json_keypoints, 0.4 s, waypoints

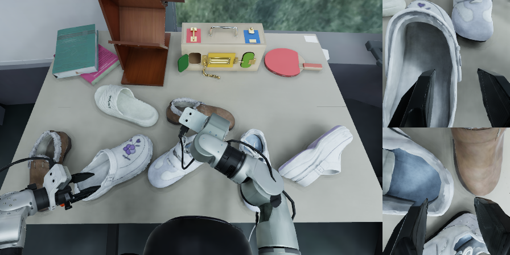R 378 -33 112, 40 1 -92, 83 -42 36, 44. L 212 277 109, 51 -68 -52, -76 -64 9, 38. Camera 89 6 688, 47 3 -88, 7 -100 0
{"right": {"points": [329.4, -34.2, 221.5, 350.8, -19.4, 100.0, 404.5, -46.5, 123.3]}, "left": {"points": [150.5, 358.6, 171.5, 190.2, 258.3, 111.6, 234.3, 295.3, 106.6]}}

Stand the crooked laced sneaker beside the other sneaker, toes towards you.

{"right": {"points": [345.4, -38.2, 181.0, 365.6, -23.3, 59.2, 419.6, -50.7, 82.1]}, "left": {"points": [150.7, 358.6, 171.6, 190.5, 258.3, 111.7, 234.3, 295.2, 106.7]}}
